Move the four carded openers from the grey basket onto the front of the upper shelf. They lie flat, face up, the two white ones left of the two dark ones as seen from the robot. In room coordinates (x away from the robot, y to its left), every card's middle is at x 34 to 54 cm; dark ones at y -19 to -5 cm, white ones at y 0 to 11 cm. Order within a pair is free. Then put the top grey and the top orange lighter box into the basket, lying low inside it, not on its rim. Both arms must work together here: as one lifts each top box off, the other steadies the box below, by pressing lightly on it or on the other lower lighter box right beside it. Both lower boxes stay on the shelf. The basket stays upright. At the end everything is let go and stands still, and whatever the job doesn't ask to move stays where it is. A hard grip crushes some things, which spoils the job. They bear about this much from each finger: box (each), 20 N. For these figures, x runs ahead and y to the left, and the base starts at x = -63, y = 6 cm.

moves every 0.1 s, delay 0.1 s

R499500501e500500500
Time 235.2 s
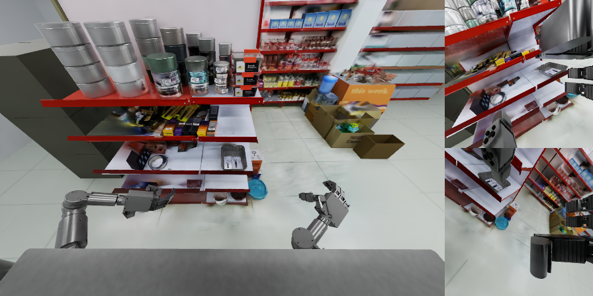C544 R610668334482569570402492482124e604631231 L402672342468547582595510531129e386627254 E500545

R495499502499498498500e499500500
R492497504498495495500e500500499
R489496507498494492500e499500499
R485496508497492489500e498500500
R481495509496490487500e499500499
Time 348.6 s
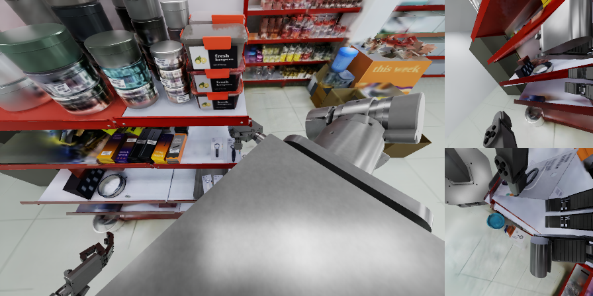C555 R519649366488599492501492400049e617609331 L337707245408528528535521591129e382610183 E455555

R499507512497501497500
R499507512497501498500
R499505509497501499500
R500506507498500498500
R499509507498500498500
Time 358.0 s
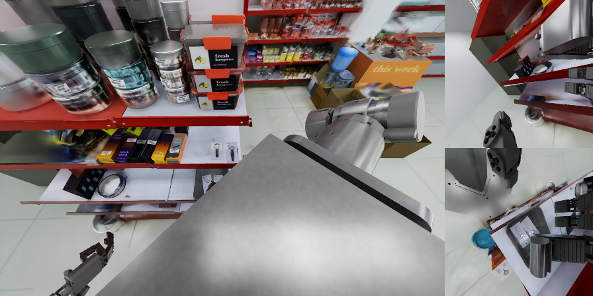C555 R495692303478598497548507412087e600623291 L337707245408528528535521591129e382610183 E455555

R495522506e481508512
R496518505500498500500e483506510
R496513505e486504508
R498510504e490503506
R499505503e494501503
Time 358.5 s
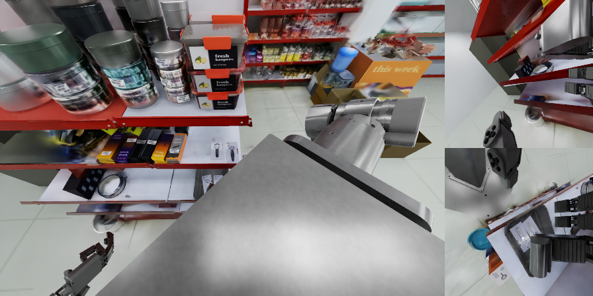C555 R493702306478598496550508414087e591627296 L337707245408528528535521591129e382610183 E455555

Re498500501
hold
hold
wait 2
R500504503501499500460 L500506500
R499508506501498500460 L500512500
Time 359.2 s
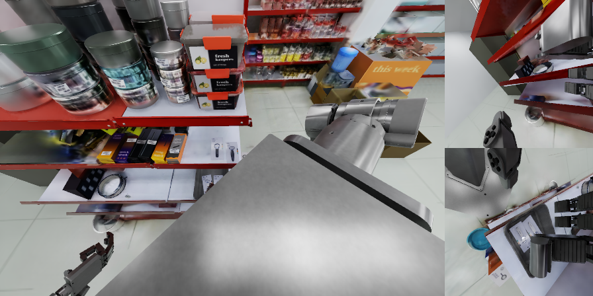C555 R493703306478597496550508414062e590628297 L337707245408528528535521591129e382610183 E455555

R499511507 L500515500
R500511508500499499493e504515520 L500515500
R500508506500499499493e502512521 L500511500
R501509506499499500500 L500512500
R500510508500498500500 L500514500
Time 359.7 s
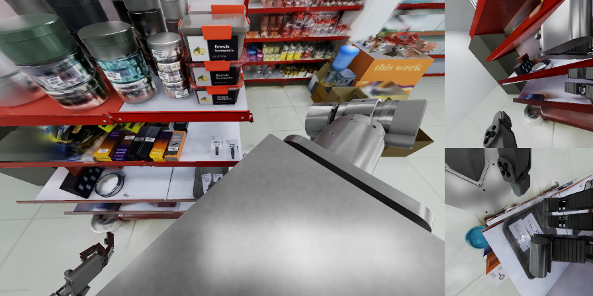C554 R492703312479598497553508415037e591629306 L337709246408528527534521592129e383612184 E455555

R499512508 L500516500
R501512507 L500515500
R500508506500499500500e501510513 L500511500
R500509506e501510515 L500511500
R500509508500498500500 L500514500
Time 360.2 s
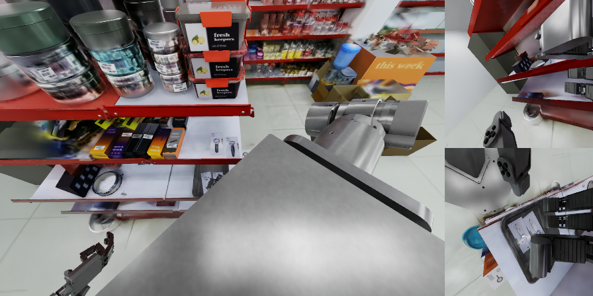C555 R495704314479598496555508417038e595631310 L339712245408528528534521592129e385615183 E455555

R500512508 L500516501
R500512508500498500500 L500515500
R500509505 L500511500
R500508505 L500511500
R499510507500499500500 L500514500
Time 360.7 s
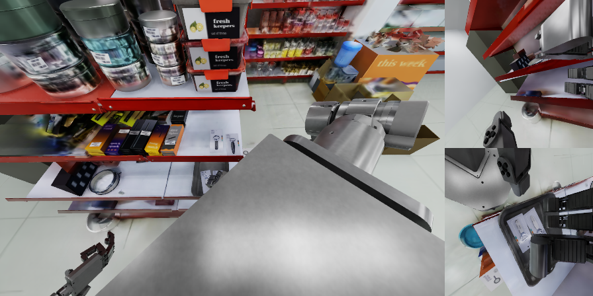C555 R491698314479598495558508419038e593626312 L337708239408528527533521592129e383611177 E455555

R499511508500498500500 L500515500
R500511508 L500515500
R500509506501499500500 L500512500
R500507506500498499500 L500512500
R500505507 L500513500
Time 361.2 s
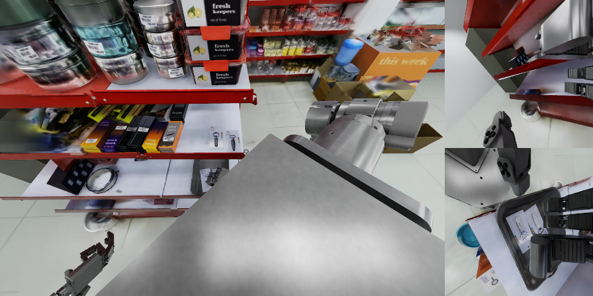C554 R491694323479598495559508420038e595624319 L336707246408528528535521591129e381610184 E455555

R501506507 L500515500
R501506508500499500500 L500515500
R500505506 L500512500
R500504506500498499500 L500512500
R500505507 L500514500
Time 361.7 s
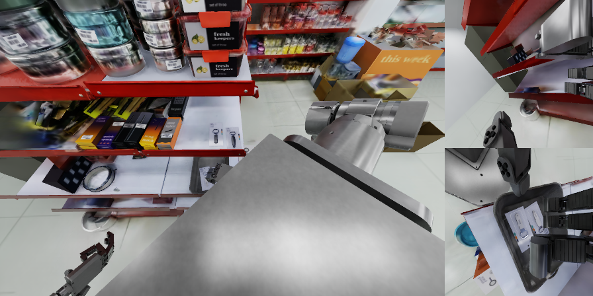C554 R494687322480598494561508421038e601620320 L339704243408528528535521591129e384607181 E455555

R501506508 L500515500
R501506507500498500500 L499515500
R501505505 L500512500
R501505506 L500512500
R500504508500499499500 L500513500
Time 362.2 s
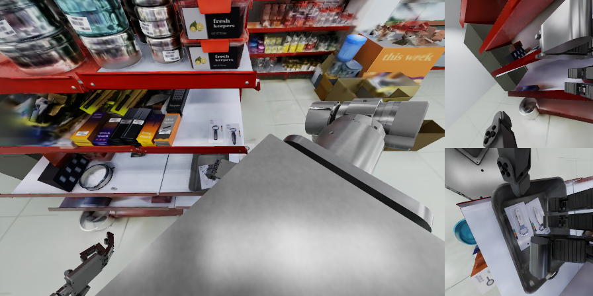C554 R493686331481598494563507422038e604620330 L338708249408528528535522591129e383611186 E455555

R500506508 L500515500
R500506507500498499500 L500515500
R500505506 L500512500
R500505506 L500512500
R500504507499499500500 L500513500
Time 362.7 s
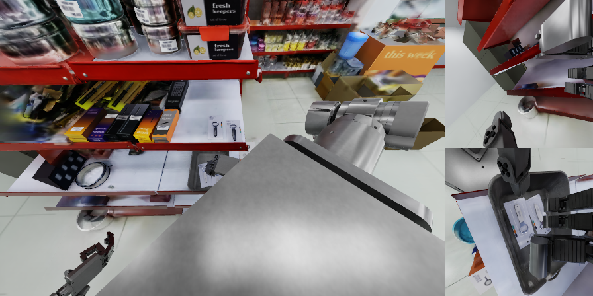C555 R492684331482598493564506424038e605619330 L336710245408528529535521591129e382613182 E455555

R501505507 L500513500
R501505506500499499500e505508504 L500512500
R500505505 L500511500
R500504503 L500508500
R500503505500499500500 L500504500
